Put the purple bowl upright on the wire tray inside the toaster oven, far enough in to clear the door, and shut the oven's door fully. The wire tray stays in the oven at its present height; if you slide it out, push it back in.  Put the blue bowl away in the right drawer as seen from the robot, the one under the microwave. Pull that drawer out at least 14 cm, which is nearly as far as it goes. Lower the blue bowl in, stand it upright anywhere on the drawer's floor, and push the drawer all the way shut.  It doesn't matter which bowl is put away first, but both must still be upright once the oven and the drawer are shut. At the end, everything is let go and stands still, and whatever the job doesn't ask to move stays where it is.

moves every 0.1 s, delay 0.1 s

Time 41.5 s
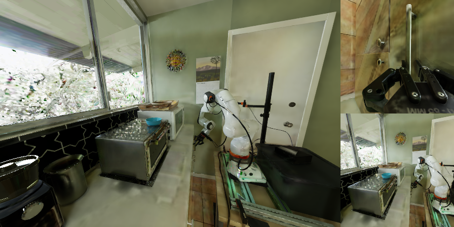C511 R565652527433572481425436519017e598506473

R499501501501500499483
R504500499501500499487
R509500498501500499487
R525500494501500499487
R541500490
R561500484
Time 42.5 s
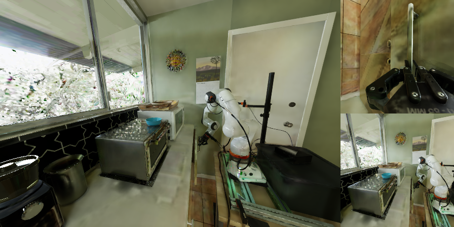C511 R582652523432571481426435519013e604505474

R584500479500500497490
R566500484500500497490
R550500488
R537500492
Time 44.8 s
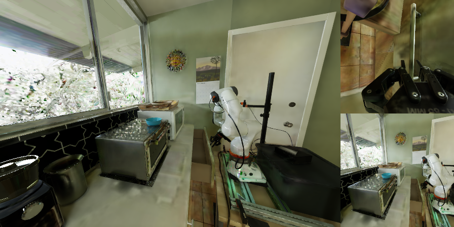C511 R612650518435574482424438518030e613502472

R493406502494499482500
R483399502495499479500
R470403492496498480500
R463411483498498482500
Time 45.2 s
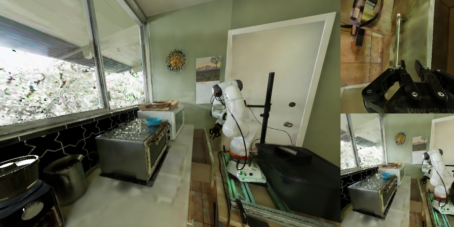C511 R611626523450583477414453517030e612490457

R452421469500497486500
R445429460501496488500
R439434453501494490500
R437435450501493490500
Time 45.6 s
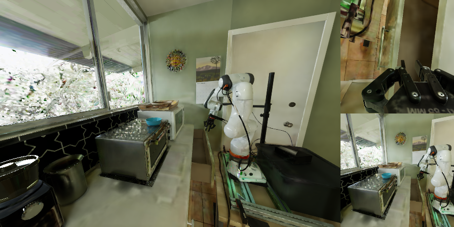C511 R593601518464590475407466511030e615480432

R437436449501493491500
R439436449501494490500
R442439448501495491500
R444441447501496491500
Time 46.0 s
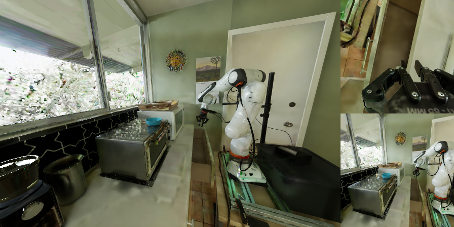C511 R573584507471592474404471503030e619477417

R446444446501497492500
R448445446500498493500
R448447445500500494500
R447449444500501495500
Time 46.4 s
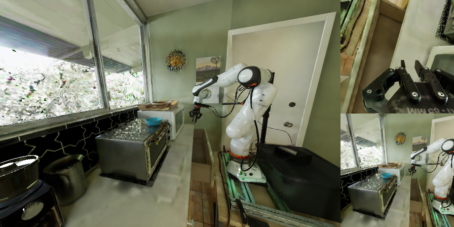C511 R553567492477594474403475497030e623478406

R445450442499502496500
R444450441498502497500
R443450441498502497500
R443450442498502497500
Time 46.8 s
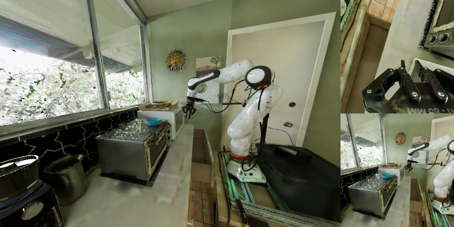C511 R534553475479594475403477496030e626479401

R442451443498502497500
R441451444498502497500
R439459446497500497500
R437467449497497497500
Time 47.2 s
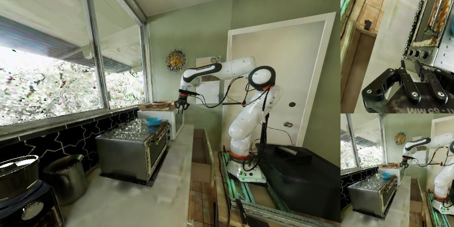C511 R512536455478594476403476495030e623479401

R435482452497491496500
R433494455497487495500
R439503462497486495500
R445507470497486495500
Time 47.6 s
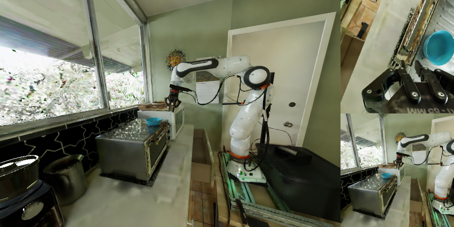C511 R496532440480594474404476485030e617478405

R460506482498490496500
R472504491499492496500
R486502500501496496500
R496500504502498496500
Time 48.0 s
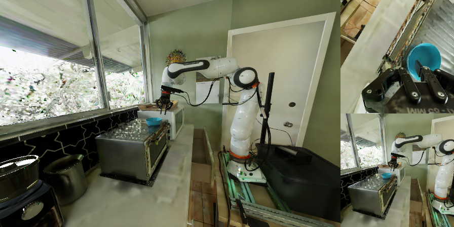C511 R482534432484594468406476475030e606478412

R503499505502499496500
R506499505502499496500
R507500505502500496500
R507501505502500496500
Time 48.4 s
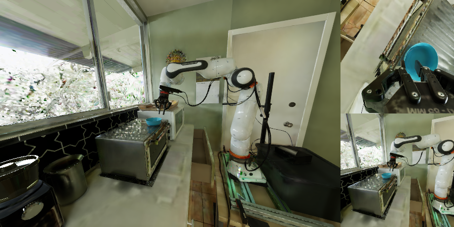C511 R481533432485594468407476474030e604478414

R505501504501500497500
R503501503
R501500502
hold
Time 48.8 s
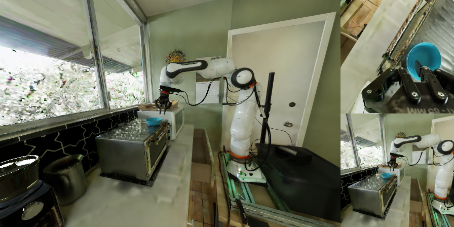C511 R482534433488594469406479472030e604478414

hold
hold
hold
hold
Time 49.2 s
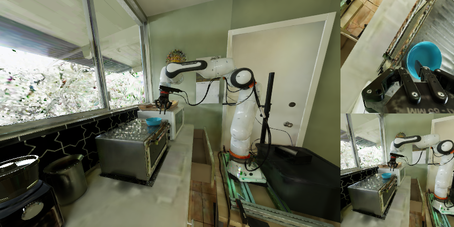C511 R482534433488594469406479473030e603478414

hold
R499506498
R498511497
R495522495
R493532494
R492533494
R492531494
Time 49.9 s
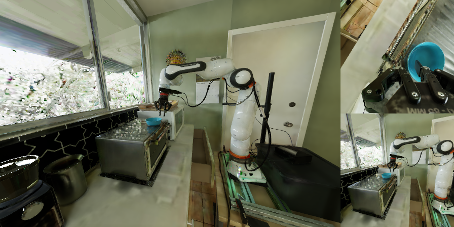C511 R481538432489594469406480473030e602478415

R494521496
R496512498
R498506499
R498504500502500502500
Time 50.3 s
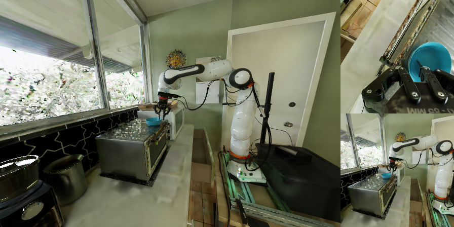C511 R480544431490594468406481473030e601478415

R498504499502500502470
R499504500502500502470
R500504500501500502473
R501503500501500501484
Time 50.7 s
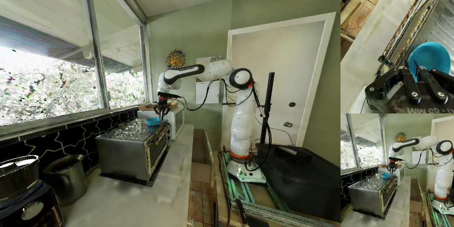C511 R479544431489594469406480473006e601478415

R503501500501500501494
R504501500
R504501500
R503501500
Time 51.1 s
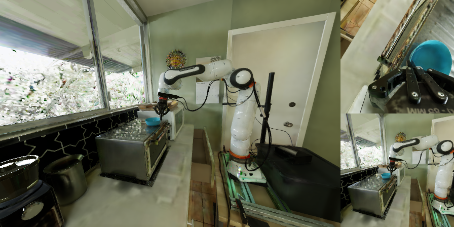C511 R479544431488595470406479474004e602478415

R502502500
R501502501
R501502501
R501502501
R501502501
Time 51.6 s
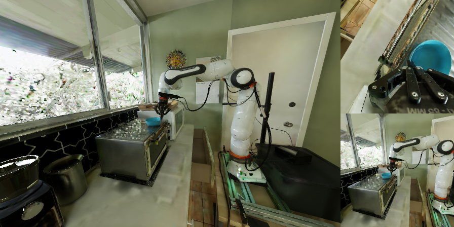C511 R480544431487595470406479473004e603478414

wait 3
R500494500
R500486500
R500479500
R500472500
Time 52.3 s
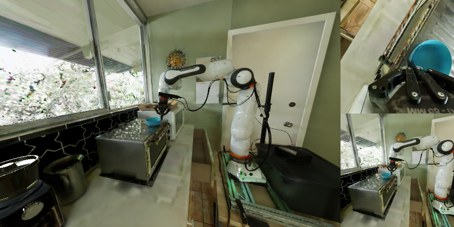C511 R480544431488595470406480473004e603478414

R498473499
R497476499
R496482499
R497485499
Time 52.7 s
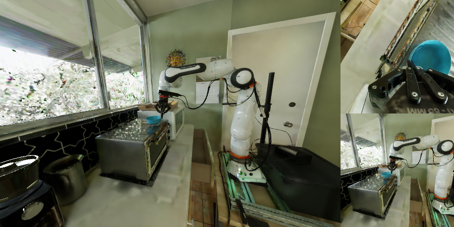C511 R480540431488595470406479472003e603478414

R497487499
R496487499
R496488500
R497492500
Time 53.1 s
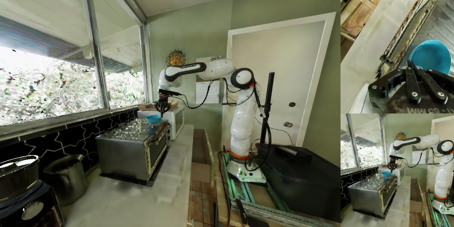C511 R480539431488595470406479472003e603478414

R498496500
R498500500
R498502500
R498503500
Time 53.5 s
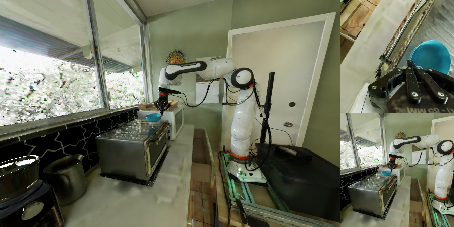C511 R480537431488595470406479473003e603478414

R498502500
hold
hold
hold
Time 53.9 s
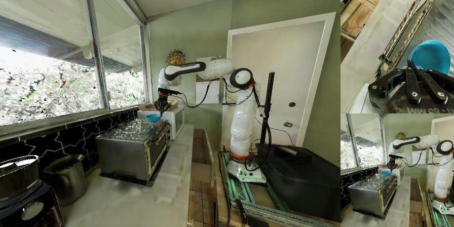C511 R480537431488594470406480473003e602478415

hold
hold
hold
R506500502
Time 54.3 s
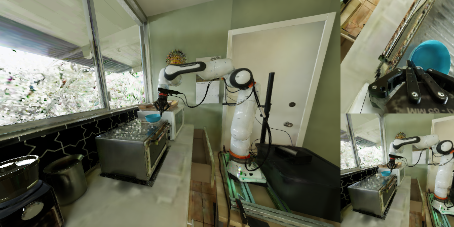C511 R479537431488594470406479473003e602478415

R511500503
R526500507
R541499511
R562499515
R578498518
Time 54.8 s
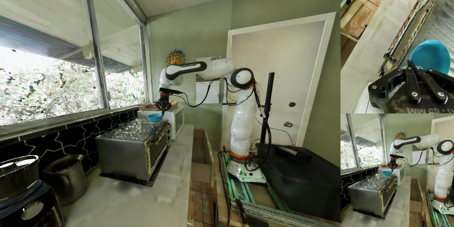C511 R484537434489595470405481474003e605478414

R588500520
R593501520499498503496
R591509523499497504496
R587517526499495503496
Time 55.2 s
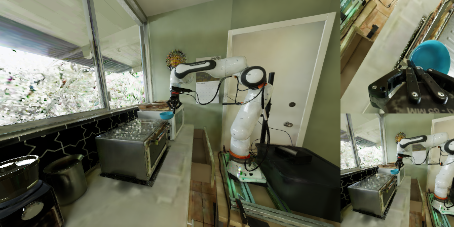C511 R510535444490595470405482474003e619478406

R581529533500492503496
R575539539501490502496
R569549546501487501496
R564555550501485501496
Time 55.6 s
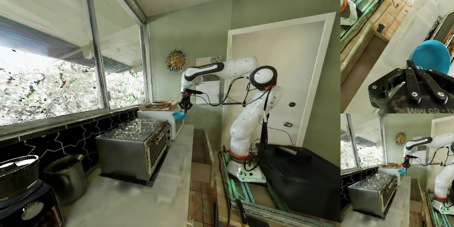C511 R530541455492595469407482469003e628479402

R559558554501484501496
R555559556501484501496
R553559558501484501496
R552559559501483501496
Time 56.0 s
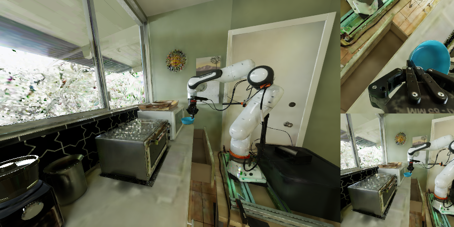C511 R551558474498595468412483455003e628479405

R552559560501483501496
R552559561501483501496
R553558561501483501497
R553558562501483501496
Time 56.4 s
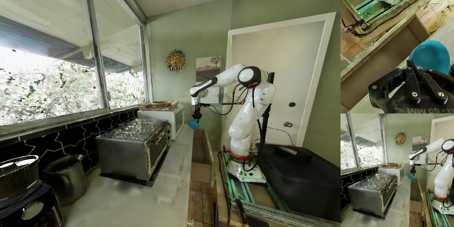C511 R567575492504595469419484443003e623478414

R549558557501484500496
R544558553501485500496
R530558540501488500496
R518559529501490501496
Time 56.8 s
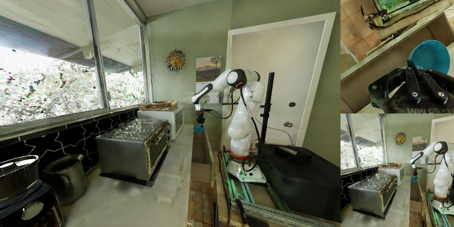C511 R582592507508595470427485434003e615478425

R508560517501493501496
R502561508501495502496
R499562502500497503496
R498563499500498504496
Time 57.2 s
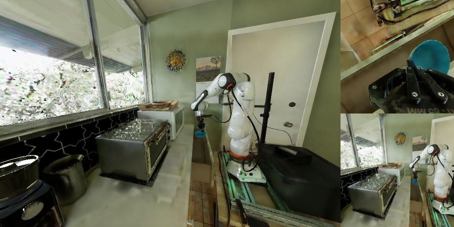C511 R584609512512595471430487430003e606481435

R496562499500499504496
R495562499500499504496
R492560500500499504496
R489558501501499504496
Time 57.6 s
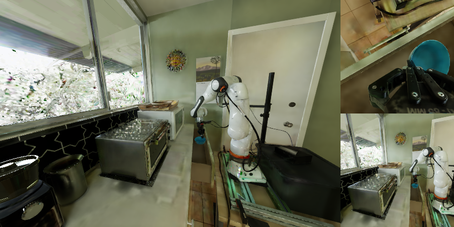C511 R584626512512595470430487430003e598485443

R489556501501499503497
R491553501501499503496
R495551501500499503497
R499550502500499504497
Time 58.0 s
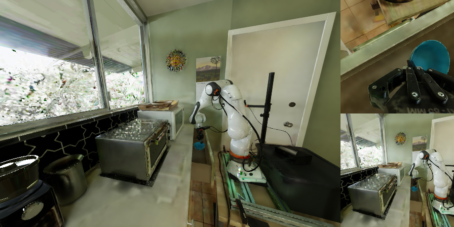C511 R581640511512595471430487430003e591490451

R501547503500499504496
R502544503501500504497
R501536503501500504497
R499530503501500504497
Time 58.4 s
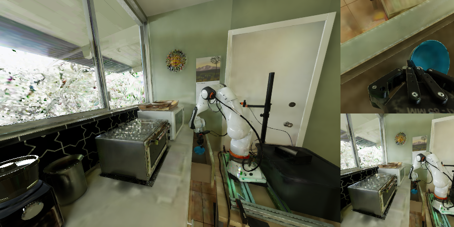C511 R582654511513595471430487429003e585498459

R498523503501500504497
R497519503501500504497
R497512502501500504497
R498507502500500504497
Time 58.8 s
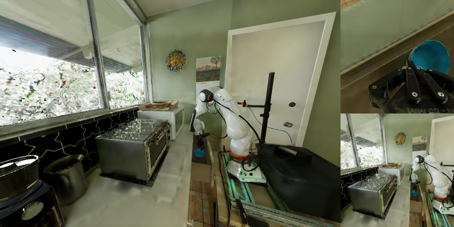C511 R582660512513595471431488429003e583502462

R498504501500500505497
R498502501501500505497
R498502500501500504497
R498502499501500504497
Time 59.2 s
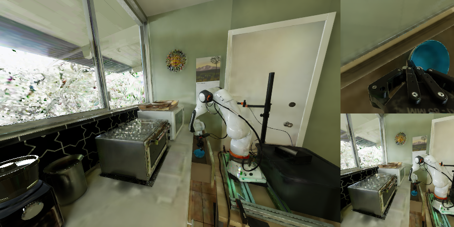C511 R582661512512595471431487429003e583502463

R499501499500500503497
hold
R501500498
R500500498
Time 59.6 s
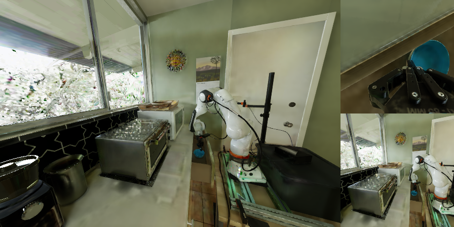C511 R582661512510595471431485429003e584502464

R500500498
R500499498
R500499498
R500499498
R500499498
R500499498
R500499498
R500499498
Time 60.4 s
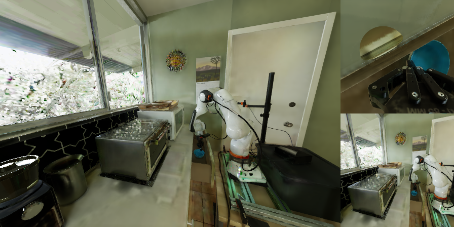C511 R582661512509595471431485429003e584502464

hold
hold
hold
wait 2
R500499501501501500517
